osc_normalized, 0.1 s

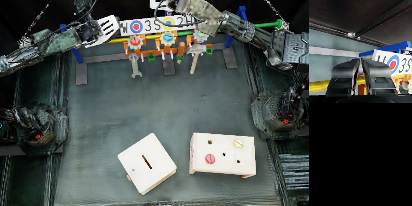R 292 -57 379, 75 5 -66, -6 100 2, 18. L 263 127 269, 61 -45 -65, 2 -81 58, 0. Camera -309 23 1003, 37 -1 -93, -6 -100 -2

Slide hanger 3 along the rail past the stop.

[0.000, 0.000, 0.000, 0.000, 0.000, 0.000, 1.00, 0.004, -0.076, -0.001, -0.044, -0.010, 0.046, 1.00]
